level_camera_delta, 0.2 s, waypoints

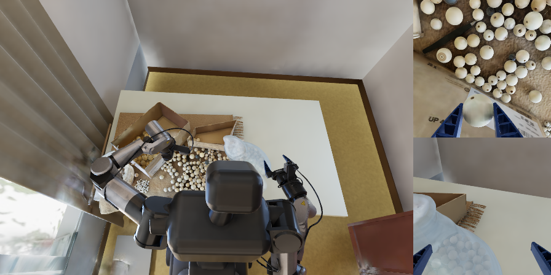R 356 1079 429, -27 28 92, 96 -2 29, 101. L -187 1152 491, 10 99 10, -14 11 -98, 29. Camera 1315, 1 89 46, 100 -1 0

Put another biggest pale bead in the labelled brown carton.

L474433514510509499493
